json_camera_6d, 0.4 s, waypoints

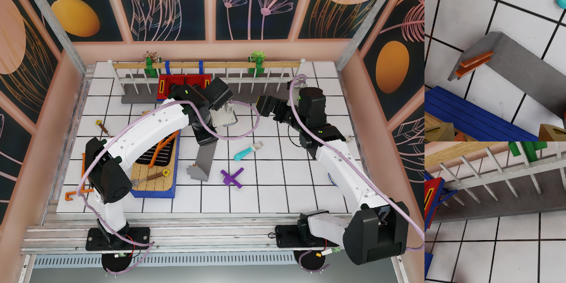R 198 -120 883, -36 -46 81, 89 8 44, 93. L -19 -38 879, 10 19 98, 33 92 -21, 46. Camera 945, 0 -48 -88
{"right": {"position": [0.198, -0.120, 0.883], "rotation": [0.272, -0.883, -0.384, 0.892, 0.082, 0.444], "gripper": 0.093}, "left": {"position": [-0.019, -0.038, 0.879], "rotation": [0.938, -0.346, -0.026, 0.333, 0.919, -0.211], "gripper": 0.046}}

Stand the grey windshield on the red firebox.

{"right": {"position": [0.198, -0.121, 0.882], "rotation": [0.272, -0.881, -0.386, 0.892, 0.081, 0.444], "gripper": 0.093}, "left": {"position": [-0.013, 0.061, 0.857], "rotation": [0.982, 0.130, 0.137, -0.076, 0.935, -0.347], "gripper": 0.047}}
